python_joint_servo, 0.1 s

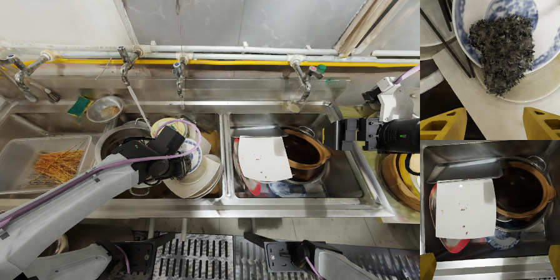R joints -12 77 98 -82 -6 -11, 282 -332 305, 49 0 -87, 0 -100 0, 94. L joints -32 90 61 -49 -4 -43, 269 135 74, 20 -4 -98, 19 -98 8, 45. Camera 106 0 618, 47 0 -88, 0 -100 0
right.servo_j([-0.212, 1.352, 1.717, -1.436, -0.105, -0.184])
right.gripper.move(0.094)
left.servo_j([-0.565, 1.577, 1.059, -0.858, -0.073, -0.746])
left.gripper.move(0.045)

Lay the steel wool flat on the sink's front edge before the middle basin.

left.gripper.move(0.043)
